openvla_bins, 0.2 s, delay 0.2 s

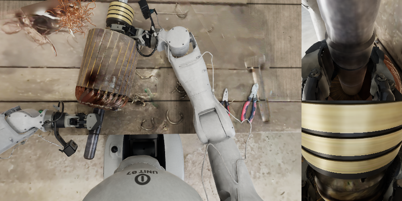R -131 -263 671, -94 -25 22, 21 8 97, 96. L -202 76 661, 97 3 25, -25 -2 97, 47. Camera 771, 4 -2 -100

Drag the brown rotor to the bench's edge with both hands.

127 133 128 128 128 127 179 128 133 128 129 128 126 76
